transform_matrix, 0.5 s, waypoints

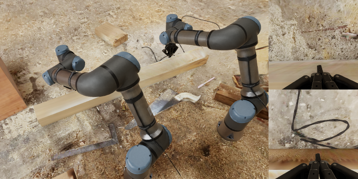R 647 -271 72, -15 -1 -99, 2 -100 0, 0. L 633 450 73, -15 0 -99, 2 -100 0, 0. Camera -339 482 1147, 58 -27 -77, -42 -91 0
right matrix: 0.989 0.020 -0.150 0.647 0.020 -1.000 -0.005 -0.271 -0.150 0.002 -0.989 0.072; gripper: 0.000
left matrix: 0.989 0.017 -0.150 0.633 0.017 -1.000 -0.004 0.450 -0.150 0.002 -0.989 0.073; gripper: 0.000

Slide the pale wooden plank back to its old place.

right matrix: 0.986 0.020 -0.163 0.650 0.019 -1.000 -0.009 -0.270 -0.163 0.006 -0.987 0.066
left matrix: 0.986 0.018 -0.163 0.636 0.016 -1.000 -0.009 0.450 -0.163 0.007 -0.987 0.067
